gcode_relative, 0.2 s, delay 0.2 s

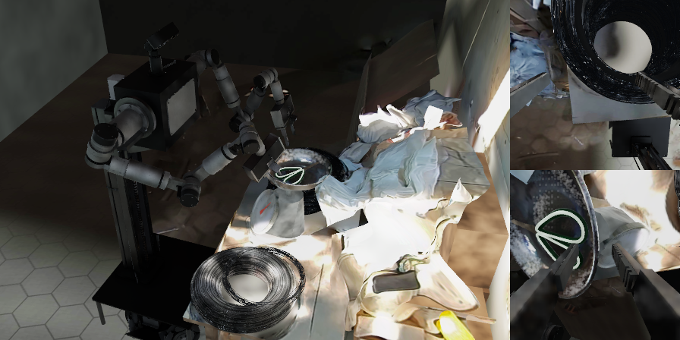R 461 -6 305, 20 44 -88, -37 -80 -48, 36. L 399 402 236, 30 1 -95, 0 -100 -1, 92. Camera 913 -1474 1389, -28 78 -56, 94 34 0

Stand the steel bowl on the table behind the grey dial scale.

T1 G91 G1 X2.0 Y3.9 Z-6.9 A0.0 B0.0 C0.0 S35.6
